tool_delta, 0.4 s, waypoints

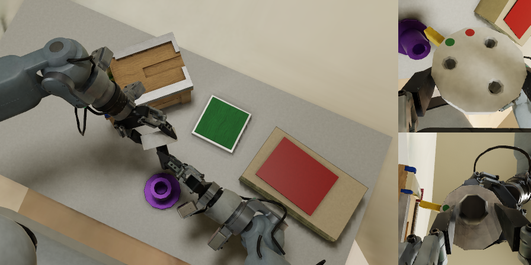R -83 1129 231, -77 -15 62, -4 -96 -28, 45. L -86 1128 263, 57 75 -34, 81 -58 8, 78. Camera 1380, 0 97 24, 100 0 0

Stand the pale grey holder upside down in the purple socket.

R498496444500496503501 L499500501500500502460
